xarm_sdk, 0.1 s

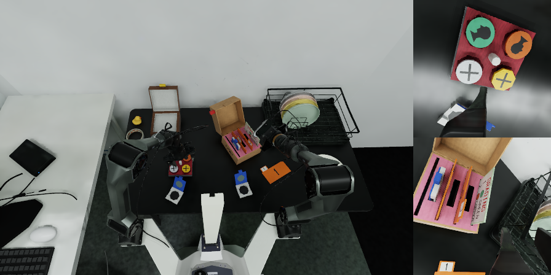R 361 -276 198, 68 7 -73, 54 -71 44, 29. L 296 106 98, 0 -16 -99, 24 -96 15, 76. Camera -167 10 1078, 51 -2 -86, -5 -100 -1
right.set_servo_cartesian([360.6, -276.4, 198.1, 148.9, -31.4, 54.8])
right.set_gripper_position(251)
left.set_servo_cartesian([295.6, 106.1, 98.4, 171.3, 2.3, 13.5])
left.set_gripper_position(651)

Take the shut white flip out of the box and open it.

right.set_servo_cartesian([365.6, -278.9, 206.5, 145.3, -20.6, 61.9])
right.set_gripper_position(259)
left.set_servo_cartesian([291.7, 88.2, 123.8, 165.6, 10.1, 22.9])
left.set_gripper_position(663)
